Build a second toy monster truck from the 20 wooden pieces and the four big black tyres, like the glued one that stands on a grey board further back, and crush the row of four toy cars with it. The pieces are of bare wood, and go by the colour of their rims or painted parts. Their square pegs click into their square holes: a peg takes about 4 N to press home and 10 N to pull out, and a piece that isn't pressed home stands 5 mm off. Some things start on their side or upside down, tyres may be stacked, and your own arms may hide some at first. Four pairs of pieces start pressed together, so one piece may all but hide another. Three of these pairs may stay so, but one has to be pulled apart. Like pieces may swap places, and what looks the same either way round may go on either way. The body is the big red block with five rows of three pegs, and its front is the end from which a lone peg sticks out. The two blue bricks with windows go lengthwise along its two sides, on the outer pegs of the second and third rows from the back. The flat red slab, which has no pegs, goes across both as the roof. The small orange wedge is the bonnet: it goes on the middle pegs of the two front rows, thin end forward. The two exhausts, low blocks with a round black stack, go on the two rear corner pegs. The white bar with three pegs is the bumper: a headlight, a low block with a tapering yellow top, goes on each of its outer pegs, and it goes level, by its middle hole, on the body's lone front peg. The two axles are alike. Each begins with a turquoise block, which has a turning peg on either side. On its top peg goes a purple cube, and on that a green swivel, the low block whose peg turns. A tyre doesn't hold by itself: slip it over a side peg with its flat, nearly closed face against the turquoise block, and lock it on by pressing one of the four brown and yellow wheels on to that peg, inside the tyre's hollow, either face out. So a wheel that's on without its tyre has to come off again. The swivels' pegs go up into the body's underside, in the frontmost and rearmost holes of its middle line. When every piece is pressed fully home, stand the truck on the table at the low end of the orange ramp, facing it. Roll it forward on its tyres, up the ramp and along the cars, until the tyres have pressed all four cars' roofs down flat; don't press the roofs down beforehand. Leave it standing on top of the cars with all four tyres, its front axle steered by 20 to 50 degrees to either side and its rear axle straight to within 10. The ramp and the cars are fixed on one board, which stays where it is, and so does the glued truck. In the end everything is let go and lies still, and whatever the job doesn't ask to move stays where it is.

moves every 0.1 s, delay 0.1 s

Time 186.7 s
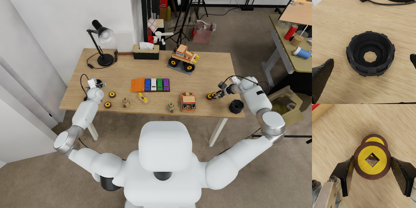C557 R604782446463586535569500572051e628692333 L377783474472561574593500536097e380734328

hold
R498502504
R495504508
R489508516
R485511521
R490512514
R498512506
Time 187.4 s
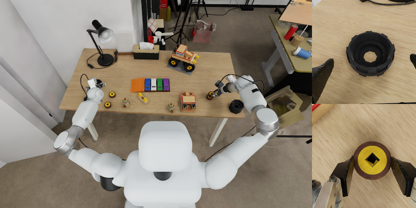C557 R600786452463586534569500573051e624694339 L377783474472561574593500536097e380734328

R502509502
R499506501
R497502501
R498500501
R497499501
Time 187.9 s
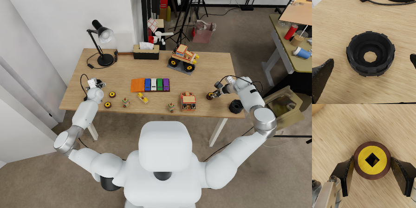C557 R601789452464587535569500572051e623696340 L377783474472561574593500536097e380734328

R497499501
R498499501
R498499501
R498499501
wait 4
L499504502500501500500
L499507503
L498515506499502500500
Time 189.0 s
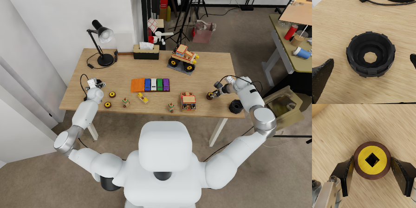C557 R600789453463586535569500572051e623696340 L376783475472560575594500535097e381734329

L498520509
L495519511
L494516514
L494514516e510498516
L492514516e511497517
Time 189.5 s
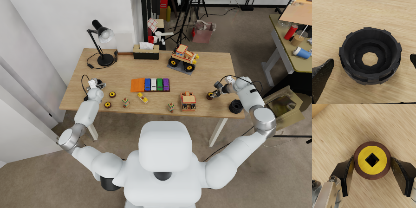C557 R600789453463586535569500572051e623696340 L375791481473561575594501533097e384735333

L493512513
L495509510
L497505505500500499480
L499501502500500499480
L500500500500500500485
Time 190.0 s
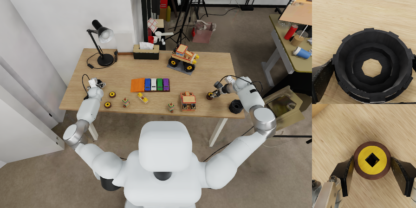C557 R600789453463586535569500572051e623696340 L373796486474561575594500533092e388735339

L501500500500500500487
L501500500500500500486
L501500500500501500486
hold
hold
hold
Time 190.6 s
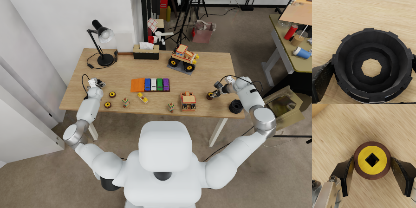C557 R600789453463586535569500572051e623696340 L373796486474561575594500533092e388735338

hold
R500500500500500499517 L501493500
R500500500500500499517 L501487500
R500501500499500500513 L515473496501502495490
R500502499 L529464491502504490490
R503496498 L545461487504507485490
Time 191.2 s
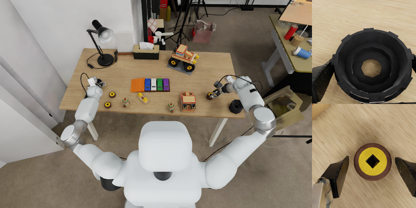C557 R600788453463586534569500573066e623695340 L376790484478562575595496531092e385733336

R505490496 L556468482504509482490
R502476490502500504500 L560472479504510481490
R498465485504499509500 L560472478504510481490
R476461483508499521509 L560473478503510481490
R456462485512499530509 L560474478503510481490
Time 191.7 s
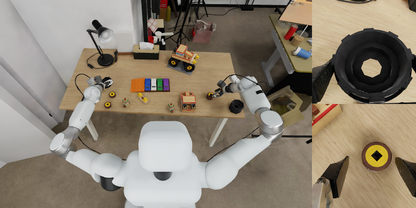C557 R599778449455580538569504573067e628694333 L404775474510560579592464516092e377731324

R450470481509502534508 L560475478504510480490
R451474480505505534500 L559477478504510480490
R454479481501507531507e512523472 L559479477503509480490e495500487
R458483482498508529506e510521475 L559479477503509480490
R456483482494511530506 L559482476503510481490
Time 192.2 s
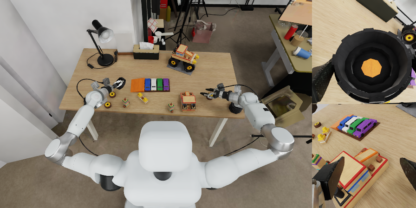C557 R576761442424538553564535568079e637703317 L435764463544546578574432498092e374732317

R454485481491512531500 L560484475503510481490
R454486479488511528506 L560482477504509480490
R458489481486511525505 L561483476503510479490
R457485482483511525505 L559486476503510480490
R453487480480511526500 L557486478503509480490
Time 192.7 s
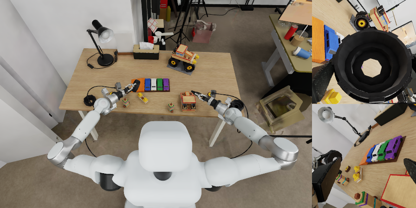C557 R556753435427510568549577541087e640707307 L466755450569521569544412483092e376738315

R454486480480509523507 L556488478502509480490e520534502
R457488480480507521506 L555490478502509481490e525537503
R460487483480507519506e500507498 L553492478503508481490
R460490483479505518500e499510502 L551493480503508482490
R462491484481503516500 L550497481502508482490
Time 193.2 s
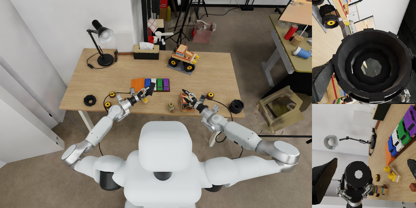C557 R537748428437512577517598499094e640710305 L495749438582491557508404473092e387753316

R465493486482502514500 L551498481501508482490
R469494488483502512500 L530502489500505490490
R472497489481504514500e471604481 L508504497499501497490
R474496488478504516505e459610482 L496501503
R478496489477505517505e449604486 L498499502
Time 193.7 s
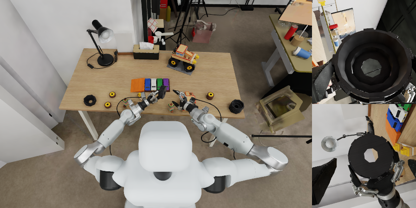C557 R519747422435522573500596472096e635730304 L511748432583474549487405472092e397763319

R492495494486505512500e464565489 L498499502
R501493500497503505500 L498499502
R503499502 L498499501
L498499501
hold
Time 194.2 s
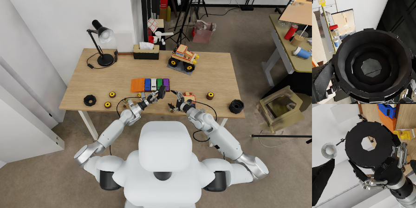C557 R515746419435526572487589456100e623754302 L511748432583474549487405472092e397763319

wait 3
R498501504
R495502507
R489505513500499501500e476526508
R484507517e466534512
R483507521
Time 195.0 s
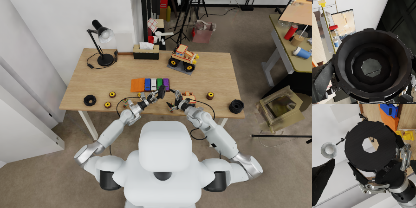C557 R512747423435525572487589457100e618759305 L510748432583474549487405472092e397763319

R483507522499499502500
R484507518e469521513
R487508516e467523508
R489505513
R492505512
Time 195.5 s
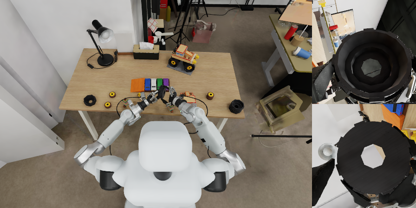C557 R504750432434524571486589456100e603770311 L510748432583474549487405472092e397763319

R494503506500500500477
R497502501500500500477e491506499
R499501500500500500484e493505498
R500501500500500500486
R500501500500500500486
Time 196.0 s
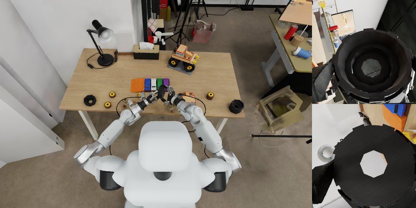C557 R502750434434524571485589456092e599772313 L510748433583474550487405472092e397763319

R500501500500500500486
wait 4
L501500500500501500514
L501500500500501500510
L501499500500500500508
hold
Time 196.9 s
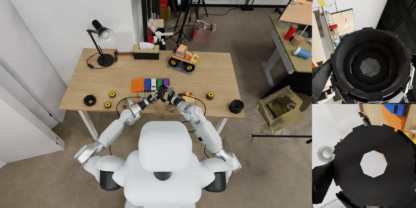C557 R502751434434524571486589456092e599772313 L510748432583474549487405472099e397762319

hold
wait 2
L485505491
L471509483
L463513480
L464511479
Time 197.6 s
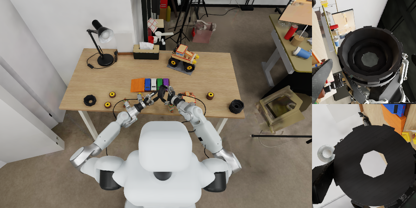C557 R502751434434524571486589456092e599772313 L503750428583474549487405472100e392760315

L478507487
L493503496
L500497499
L500497500
L499498500
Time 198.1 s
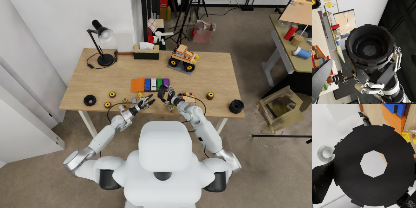C557 R502751434434524571486589456092e599772313 L496753424583474549487405472100e387757309

L499498500
hold
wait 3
R509497500499499495490
R518494500498498490490
R539486502498497482490
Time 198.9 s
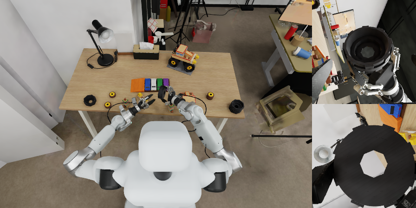C557 R503751434434529569490588454092e601770315 L496753424583474549487405472100e387757309

R553483502497496475490e521470526
R562482505497497471490e518467529
R561486505496497472490
R564497506496497471490
R563506505495496471490
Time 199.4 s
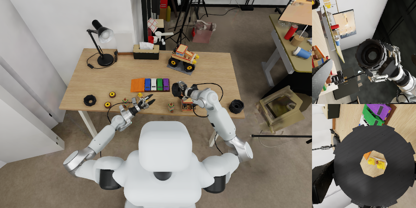C557 R531747434451562561534578448092e613753327 L496753424583474549487405472100e387757309

R561515504495496471490
R561518504495496472490
R557524502494496473490e519465502
R555526503495497474490e519465499
R553531502495497475490
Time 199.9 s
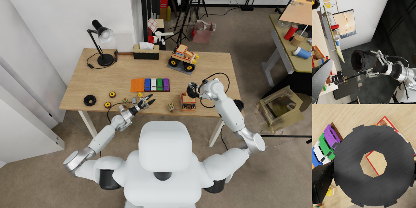C557 R560756435484584551571546447092e621736331 L496753424583474549487405472100e387757309

R548534500495497477490
R543537500496498480490
R540537500496498482490
R538538499495497482490e507488497
R539539498495498482490e507486498
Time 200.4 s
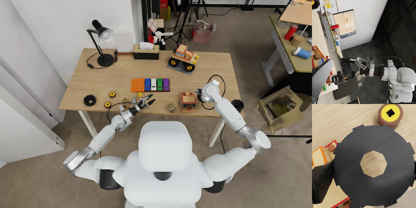C557 R583773436515588545585512449092e625730330 L496753424583474549487405472100e387757309

R526522498497499489490
R508508498499500497490
R502499501
R502499500
hold
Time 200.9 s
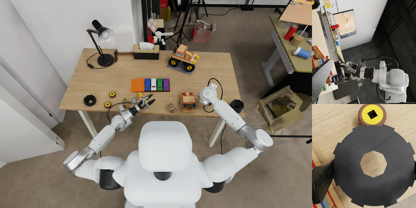C557 R591781435526587543587499450092e626727330 L496753424583474549487405472100e387757309

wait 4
R503501504
R505502508
R511504516
R513506523e498486510
R517507525e498483512
R519505525
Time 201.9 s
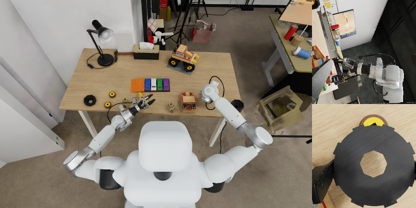C557 R595782442525587544587500451092e626725332 L496753424583474549487405472100e387757309

R519506526
R516507526
R513509517e496492510
R508511510500500499490e498490506
R504512504
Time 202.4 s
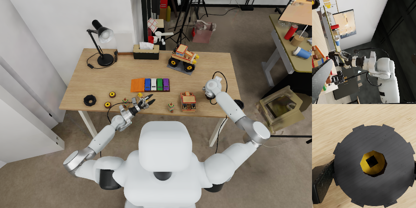C557 R602785454525586544587500450092e623722337 L496753424583474549487405472100e387757309

R503512500
R500512500
R499514499
R499513499e499497502
R499513500e499496503
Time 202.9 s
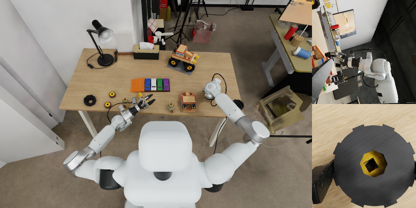C557 R603791454526586544587499451092e623722337 L496753424583474549487405472100e387757309

R501509501
R502507500
R499504500
R499503500
hold
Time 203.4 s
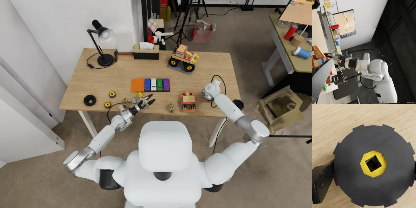C557 R603794454526586544587499451092e623721338 L496753424583474549487405472100e387757309

hold
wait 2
R499501500500500500514 L490500501503502505500
R500501500500500500510 L480500502505504510500
R500500500500500500508 L457500507509507519493
L442500508513510525493
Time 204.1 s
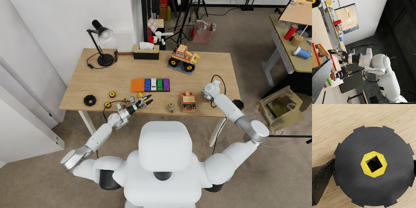C557 R603794454526586544587499450099e623721338 L491753422588481542495405468099e384752310

R498495497 L431500513515509528493
R497490495 L432502513514510528500e482453519
R491474494502498499500e507487495 L437505512513509526494e485450522
R487460493505496497500e509483493 L441508511512508525495
R475450503513488490493 L440513509512509526495
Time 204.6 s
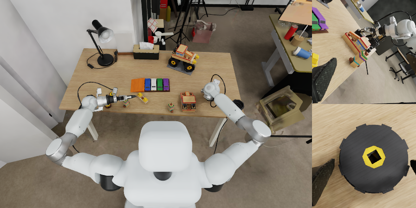C557 R601788452527585545587498452100e624719337 L461755424596518522528423443090e374730318

R465447513519481485493 L437513510513510527500
R456449513520478484492 L438512511513509525494e500468519
R458449512520478484500 L443511510512509523495e501470517
R456453507519477484500 L444517508511509524495
R454456504519476483500 L445516508511508523500
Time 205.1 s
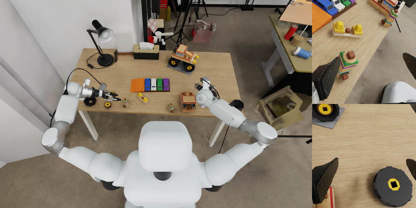C557 R583760459525555579597484481091e628715332 L431763427582556513543456421082e374716326

R451461499518475482500 L451516506510508521500
R451465496518475482500e507501488 L456516505509507519500
R454472493515477483491e506502488 L461516505508507517500
R459479490512480485491 L463516504508507516500
R457481487513478483492 L463517504508506515495e497488498
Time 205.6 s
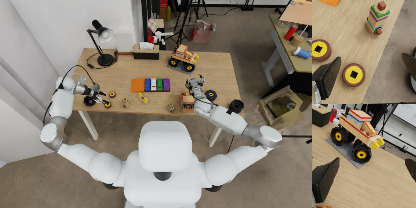C557 R558741459497521598588453513087e631713327 L408772429559579514540486409080e374710329

R454482485514476480500 L463517503508506515495e496488496
R456489481513476478500 L477511500504504510500
R458491479513476478500 L494503499501501503500
R465497478511478479492
R470500480509481480492e503498493
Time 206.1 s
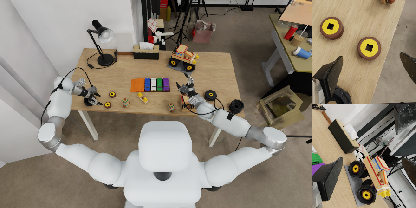C557 R533734450458506591553420529080e634709323 L397777431547586518535500406076e373707328

R472504478509481478493e503498494
R470505475510479476500 Le500491502
R476509476511479474500 Le500490502
R480512477511480474500 L497501499
R486517477510482473500
